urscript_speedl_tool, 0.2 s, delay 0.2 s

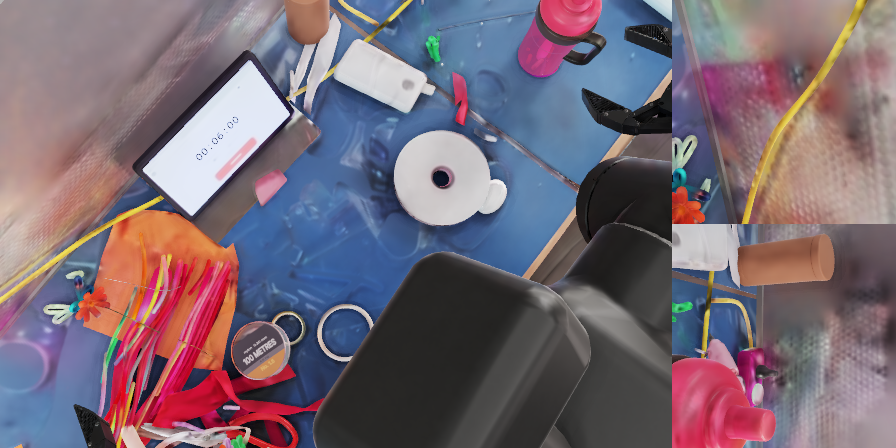R 356 1013 403, -75 37 55, 59 0 80, 103. L -377 1017 -89, -47 56 68, 82 0 57, 103. Camera 1214, 0 99 17, 100 0 0

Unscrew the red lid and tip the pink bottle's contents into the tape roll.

speedl(in_tool([-0.055, 0.045, 0.014, -0.02, 0.05, 0.02]), a=5) # right
rq_move(2) # right
speedl(in_tool([0.000, 0.000, 0.000, 0.00, 0.00, 0.00]), a=5) # left
rq_move(0) # left
